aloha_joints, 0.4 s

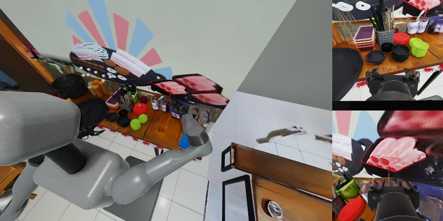R joints 42 45 -116 74 133 19 -27, 749 -196 222, 76 60 -24, 51 -79 -35, 43. L joints 116 -70 -72 -136 -24 34 31, 294 344 124, 78 -19 -59, -23 -97 0, 89. Camera 12 -367 1018, 58 20 -79, 33 -95 0
[2.031, -1.215, -1.265, -2.366, -0.417, 0.600, 0.535, 1.00, 0.733, 0.780, -2.021, 1.289, 2.314, 0.326, -0.479, 0.48]

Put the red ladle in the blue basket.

[2.031, -1.215, -1.265, -2.366, -0.417, 0.600, 0.535, 1.00, 0.604, 0.859, -1.951, 1.160, 2.349, 0.381, -0.546, 0.50]
